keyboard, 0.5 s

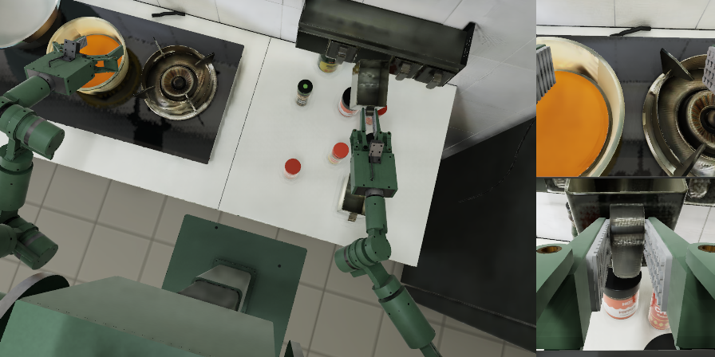R 248 910 302, 8 36 93, 100 0 -8, 21. L -401 877 472, 22 65 73, 96 -3 -27, 85. Base. Camera 1135, 0 99 16, 100 0 0

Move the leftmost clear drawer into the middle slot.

R> f3 w9 e4 x11
